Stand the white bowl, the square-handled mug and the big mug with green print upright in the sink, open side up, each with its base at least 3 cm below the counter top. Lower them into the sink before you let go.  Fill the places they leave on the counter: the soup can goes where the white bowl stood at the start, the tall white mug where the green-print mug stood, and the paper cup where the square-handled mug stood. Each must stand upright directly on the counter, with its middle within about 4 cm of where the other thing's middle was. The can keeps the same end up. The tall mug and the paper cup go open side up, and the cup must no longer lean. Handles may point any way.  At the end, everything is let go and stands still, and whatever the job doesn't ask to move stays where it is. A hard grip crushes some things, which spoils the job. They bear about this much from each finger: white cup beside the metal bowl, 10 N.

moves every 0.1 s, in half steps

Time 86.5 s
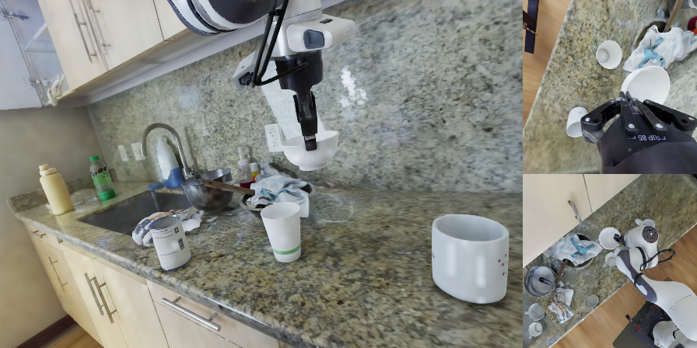C515 R520525372504595531510469595006e431423281

R397428534501504504494
R419452515
R418464511
R414470510501504502494
R405470516501506502494
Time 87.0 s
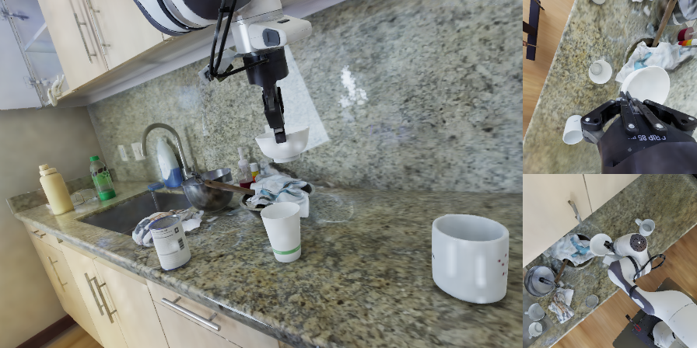C515 R508521379503595530511470595006e427422278

R416468512
R415466514504504501494
R413464514504504499494
R407464516504506499494
R421464510504506499494
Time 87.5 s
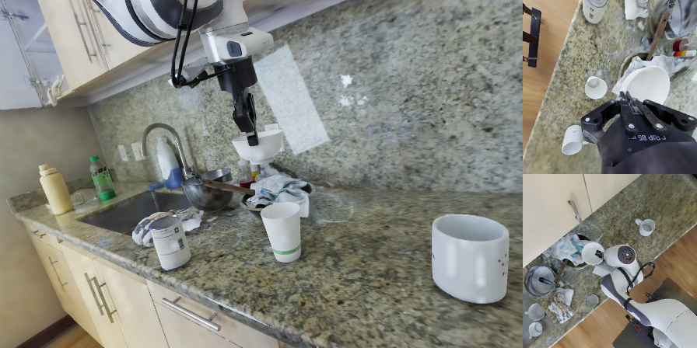C515 R492521387503596529513471595006e423421277

R419462509504504499494
R417462509504504499494
R410460513504506499494
R424462506504506499494
R421462508505506497494
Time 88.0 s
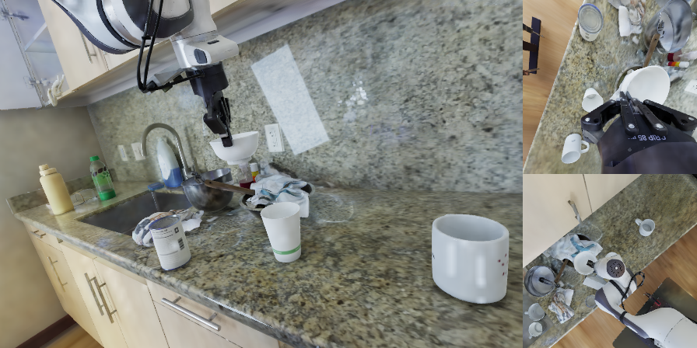C515 R478519393502596529514471595006e420420275

R419462507505506497494
R412462511502506499494
R426462505
R426462507
R424462506
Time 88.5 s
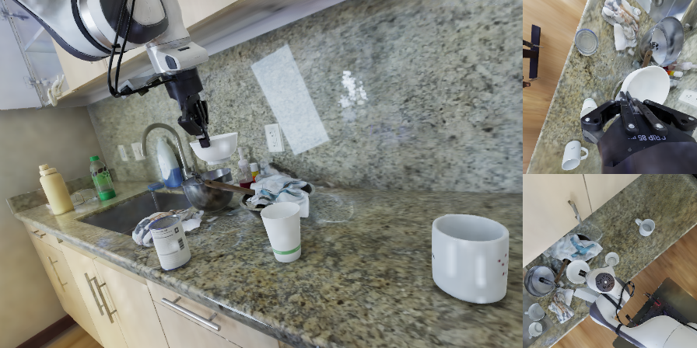C515 R465518398503596529515471595006e418420275

R416462510502506499494
R430464506502504499494
R428464507502504499494
R429464510503506497494
R421464516503506497494
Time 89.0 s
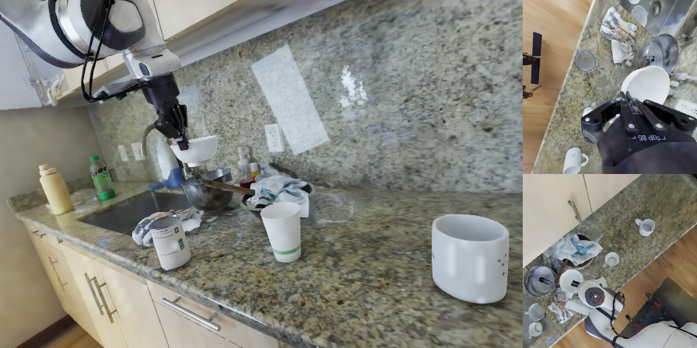C515 R449518404503596528516471595006e416420276

R434464513503506497494
R435466520504506499494
R434468523504506499494
R428472530502506499494
R441474527503506497494
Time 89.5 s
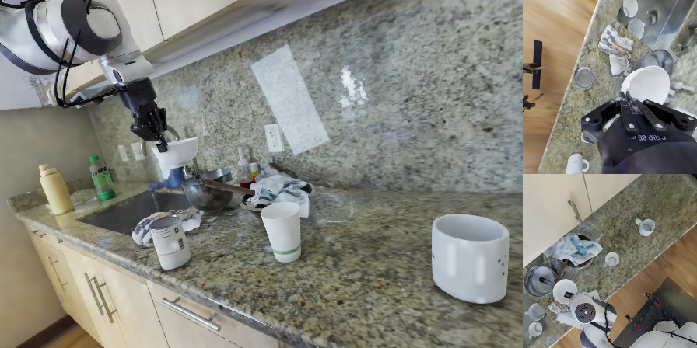C515 R434517408503596529517471594006e414420277

R439480533503506497494
R438484539502506499494
R432488544502506499494
R446486539
R445490543502504499494
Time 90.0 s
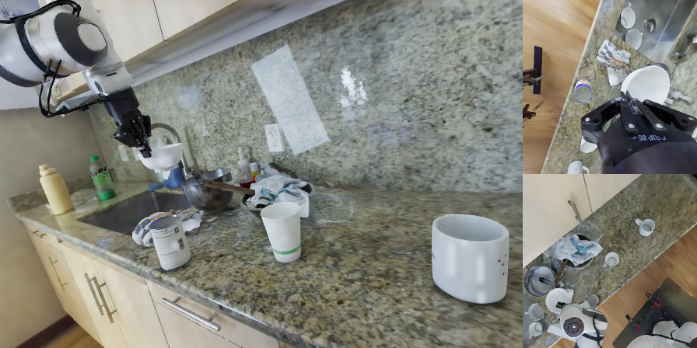C515 R420520414503596528518472594006e414421282

R444494547502506499494
R436498551503506497494
R448494546505506497494
R447500550504506499494
R450504553504506499494
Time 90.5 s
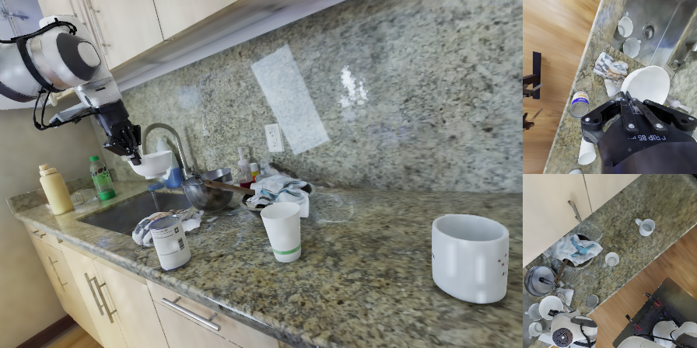C515 R409524420503596528519472594006e414423290

R447508558502506499494
R457502551503504497494
R460508557503504497494
R460514562503506497494
R459520568505506497494
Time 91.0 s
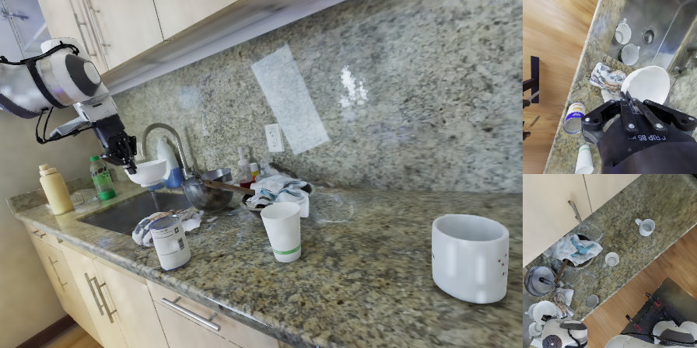C515 R400531428504596527520472594006e414428300

R468514558504506499494
R471518562504506499494
R474522565503506497494
R474526574503506497494
R479516563505504497494
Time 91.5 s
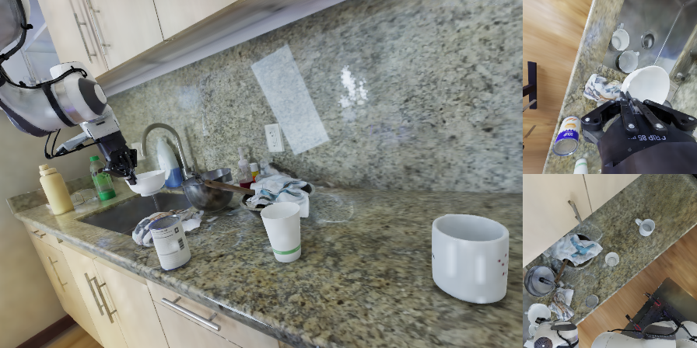C515 R391542439503596527522473594006e413436313

R482522566505504495494
R484524568505506495494
R482528574505506495494
R485518564505506495494
R486522569505504495494
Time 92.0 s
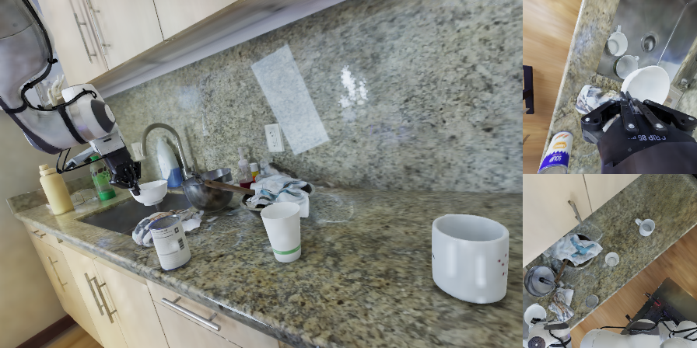C515 R387552447503596527523474594006e411445323

R487524571505504495494
R486528575505504495494
R488520567504506495494
R487516563504506495494
R489506555504504493494
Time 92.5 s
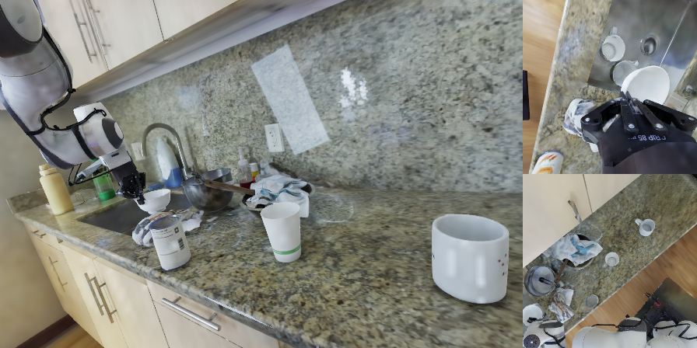C515 R383564457502596527524473593006e409457333

R493498548504504493494
R495492540502504492494
R499486535502504492494
R500482531502504492494
R501478527502504492494
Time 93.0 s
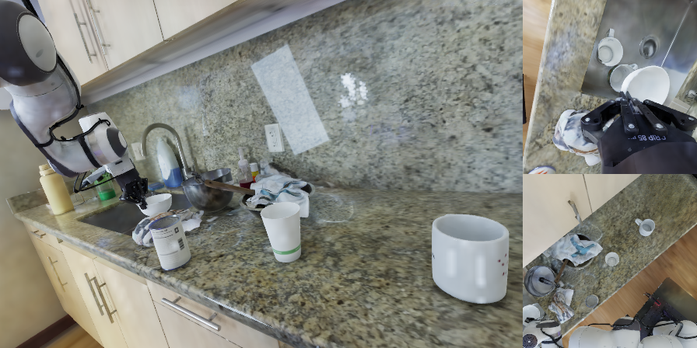C515 R380570462502596527525473593006e407465337

R501476525502504492494
R502474523502504492494
R500474523502504492494
R503472519502504492494
R504468516502504492494
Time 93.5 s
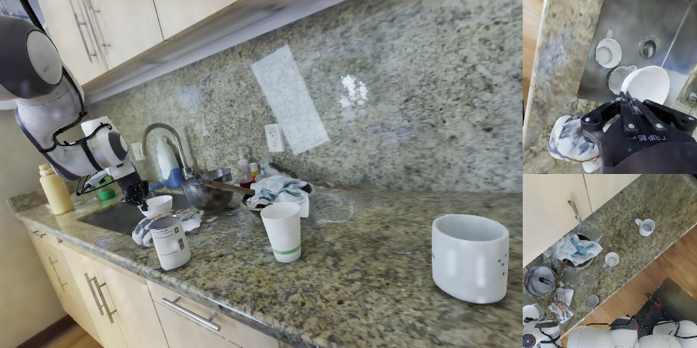C515 R379572464502596528525473593006e406468338

R507464512502504492494
R508460510502502492494
R508460508500502492494
R508460508500502492494
R505464505502502492494
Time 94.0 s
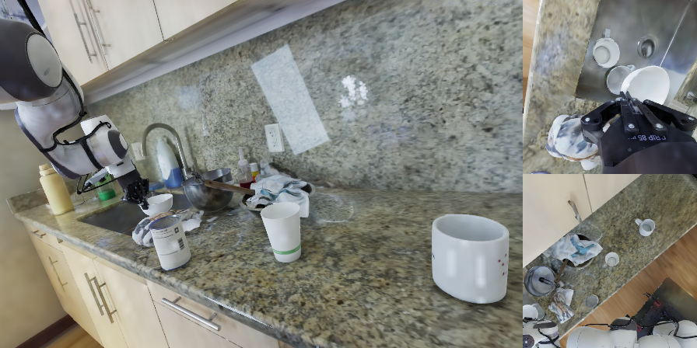C515 R380571465503596528525472593006e405469339

R504472501
R504484495
R505492491
R505498491
R505500491
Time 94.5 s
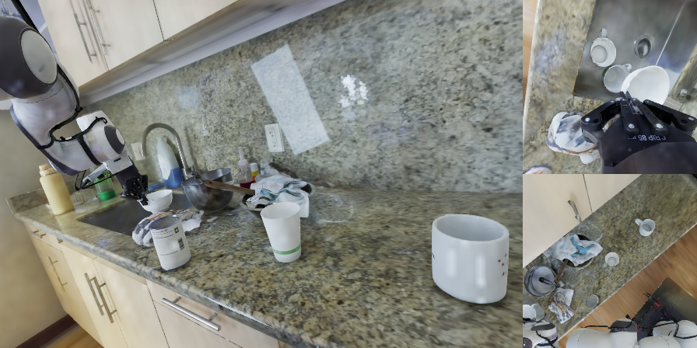C515 R380568466506596529525470592006e404468338

R502502492
R500502492
R500502494
R499500496
hold
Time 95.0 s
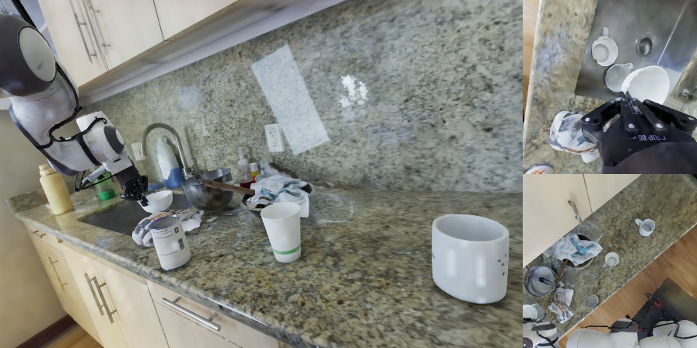C515 R380568465506596528525471592006e404468338

hold
hold
hold
hold
hold
hold
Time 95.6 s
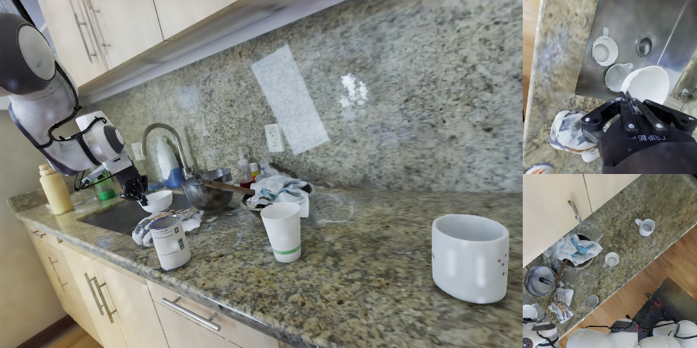C515 R380568465506596528525471592006e404467338

hold
hold
hold
hold
R498532501
R498562501
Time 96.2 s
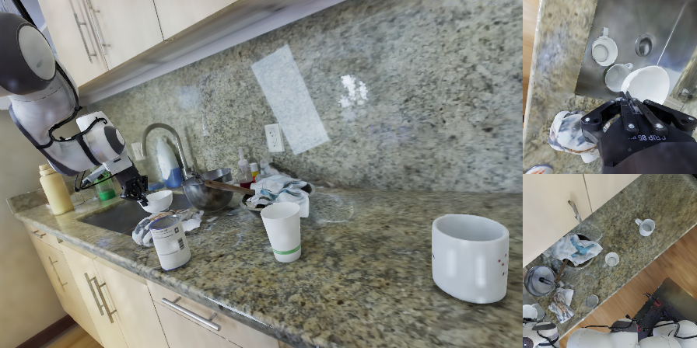C515 R380569465506596529525471592006e404468338

R497568503
R498586506
R499594510
R501582513502502501494
R500580516
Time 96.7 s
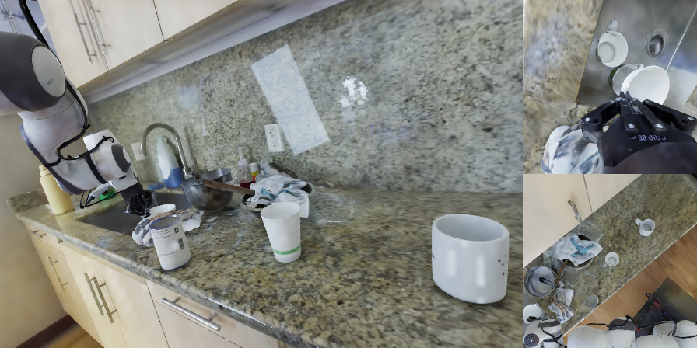C515 R380583463504596527525472593006e404474340

R497572520
R496566522
R496558524
R496540524
R496534524
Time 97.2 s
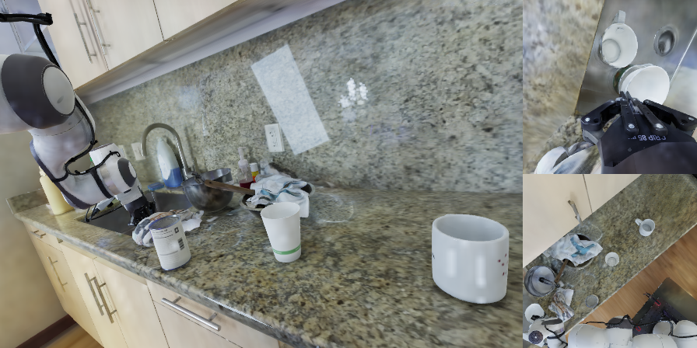C515 R380594462504596527526473593006e404480342

R496530524
R496528524
R496530522
R496530522
R496530522
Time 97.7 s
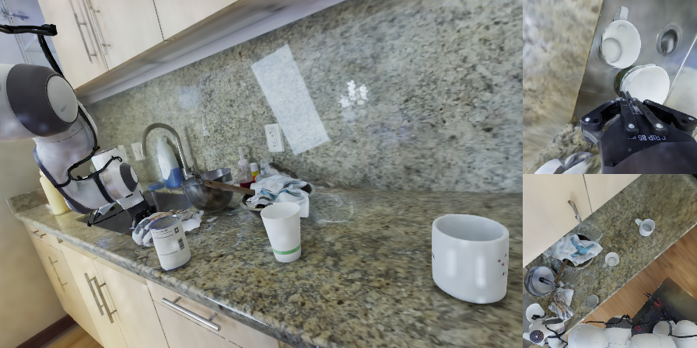C515 R380597463504596528526472593006e404483343

R497530520
R497528518
R498524516
R498520514
R496518514
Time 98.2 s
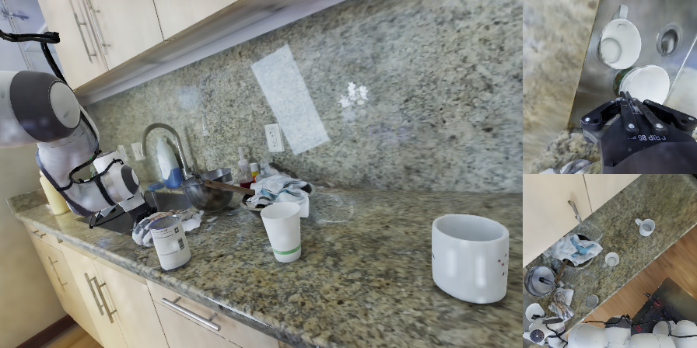C515 R380599464504596528526472592006e403485343

R497516512
R497512512
R497506512
R498500508
hold
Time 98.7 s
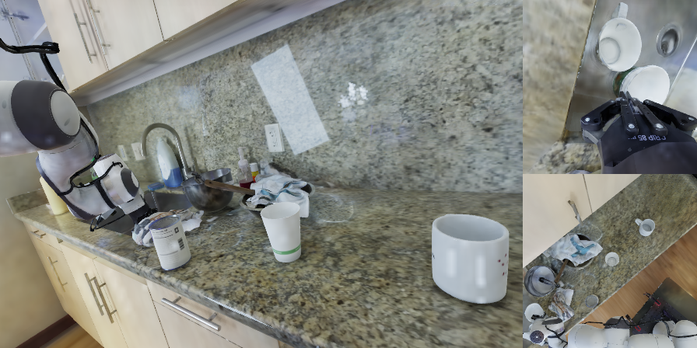C515 R380601465505595529525470592006e402488344

hold
hold
hold
R503500497
hold
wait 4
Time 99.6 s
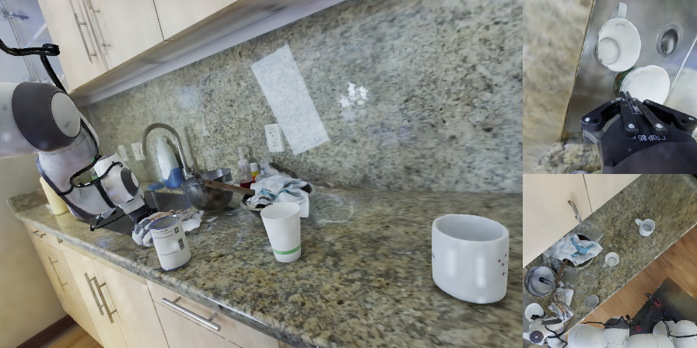C515 R380601466505596529526471592006e402489344

R501500496498498499524
R501500496498498499524
R501500496498498499523
R501500498500498500513
hold
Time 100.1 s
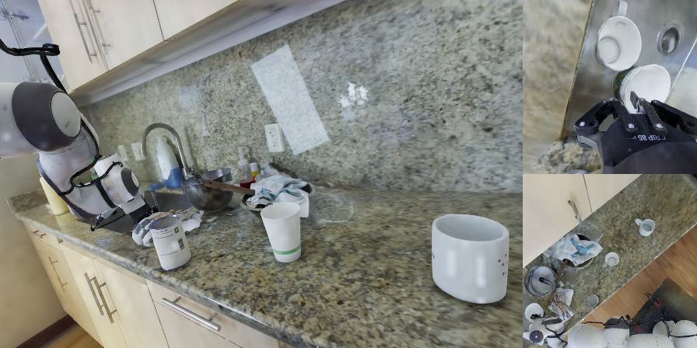C515 R380601466506596529526471592030e402489344

hold
hold
hold
hold
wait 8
R497468489
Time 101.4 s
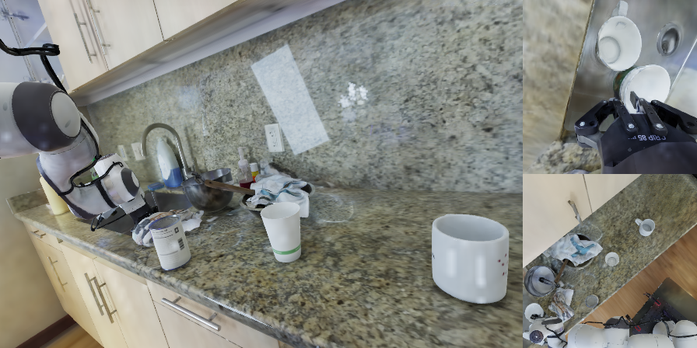C515 R380601466505596529525471592030e402489344

R493436479
R486394469
R478362459
R485350442496502499540
R496352422494502498540
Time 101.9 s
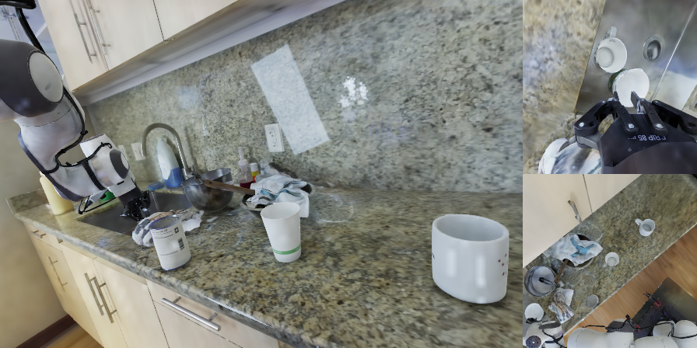C515 R376582464503595532524469592038e402473339

R521366400492504498540
R542380383492504498540
R564392372492502498539
R577400368492500498529
R577416378492490500520
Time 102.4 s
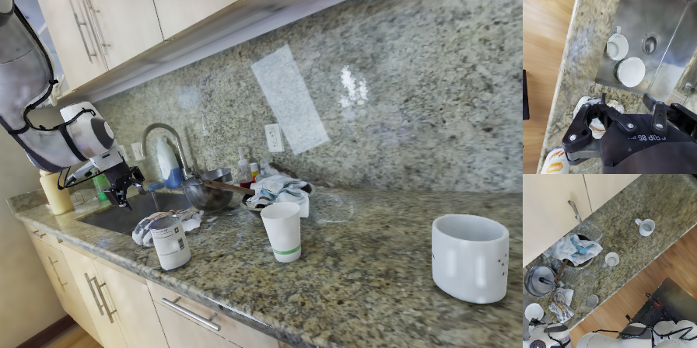C515 R382562450504596529524471592079e406450328

R569428390492480500511
R559442406491474502500
R555454413489470501500
R555460418490466499500
R553466425490468499500
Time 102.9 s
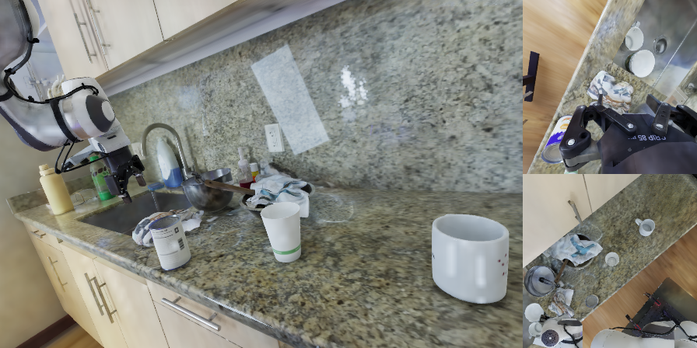C515 R394551433499597524509476597090e413436314

R556470424488468499500
R556472422486466498500
R555474428488468497500
R557478426488468497500
R558482424486466496500
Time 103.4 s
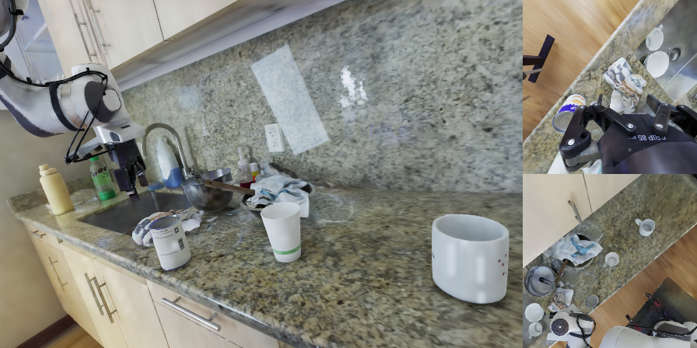C515 R404548420496598517488483598090e417430304

R555484428488468497500
R557486428489468495500
R557488426489466495500
R554490432489468495500
R554492430489468495500
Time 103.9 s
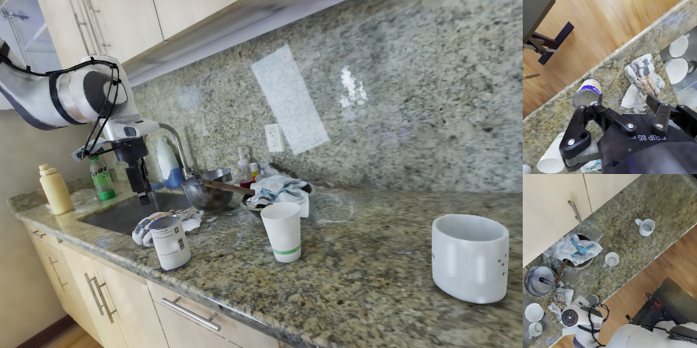C515 R415549406496600509466490594090e418426296

R554494432489468495500
R552496437489470495500
R539492457493478496500
R532494465495484496500
R528496472497488497500
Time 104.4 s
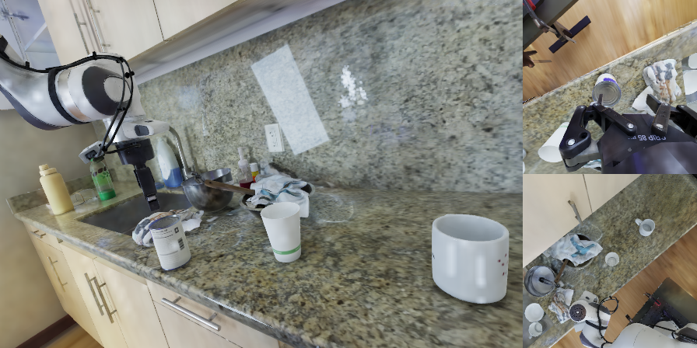C515 R424551394497600502450497586090e418424291

R528498474497490497500
R526498480497492497500
R525496486499492498500
R523494492501494498500
R522492494501494498500
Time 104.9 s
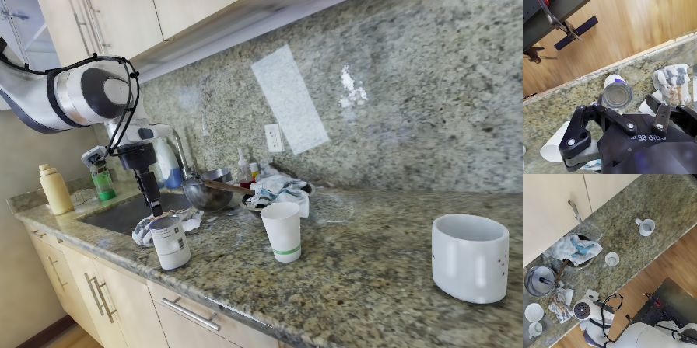C515 R427553389498600499445499583090e418423289

R521492498
R521492499501496496500
R518492503
R517490507
R516488511
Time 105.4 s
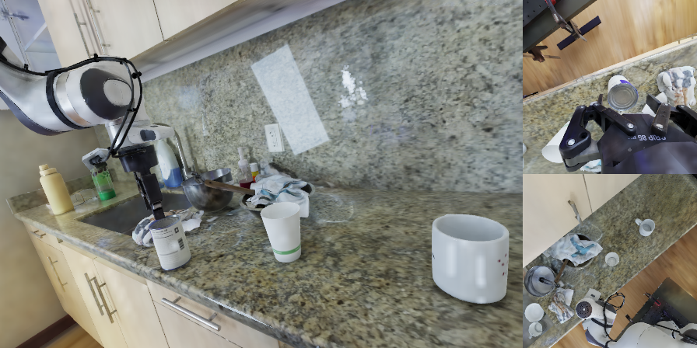C515 R428554386498600498443500582090e418423288

R515488514
R514486516
R514486516
R513488514
R511492511
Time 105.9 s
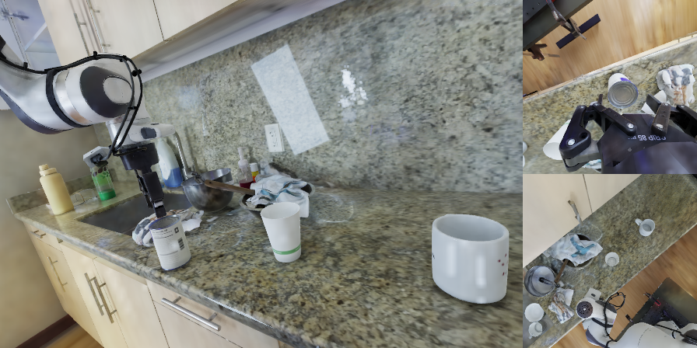C515 R429553387499600500443500582090e418423288

R506494510
R502498509
R500500506
R499502504
R499504502
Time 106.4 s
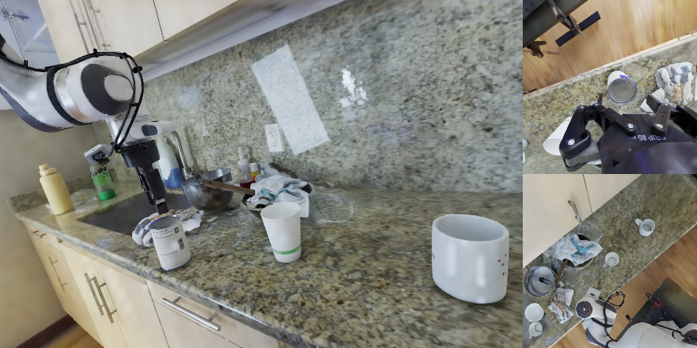C515 R430552388500600500443500582090e418423287

R498504501
R498506499
R498506499
R498504499
hold
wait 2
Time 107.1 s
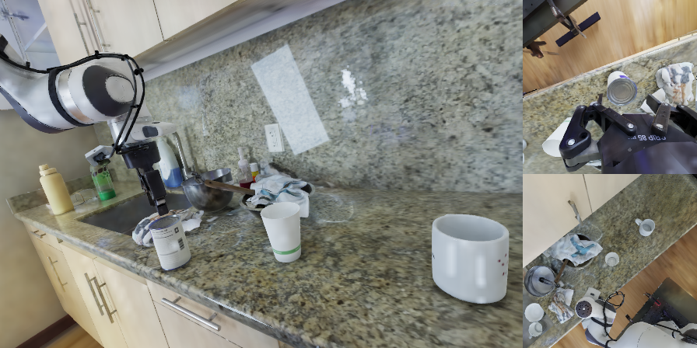C515 R430553388500600500443500582090e418423288

hold
hold
hold
R502524501
R502544501
R501548502
